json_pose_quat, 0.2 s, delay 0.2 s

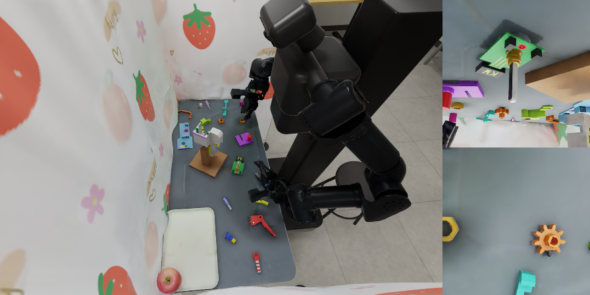R 107 -238 67, 26 3 -96, 6 -100 -1, 50. L 103 111 70, 32 -85 -42, 11 -40 91, 64. Camera 323 575 956, -5 -56 -83, -100 10 0
{"right": {"position": [0.107, -0.238, 0.067], "rotation": [0.010, -0.991, -0.029, -0.133], "gripper": 0.050}, "left": {"position": [0.103, 0.111, 0.070], "rotation": [0.529, 0.831, 0.134, 0.107], "gripper": 0.064}}

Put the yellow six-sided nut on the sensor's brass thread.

{"right": {"position": [0.110, -0.246, 0.054], "rotation": [0.004, -0.991, -0.011, -0.132]}}
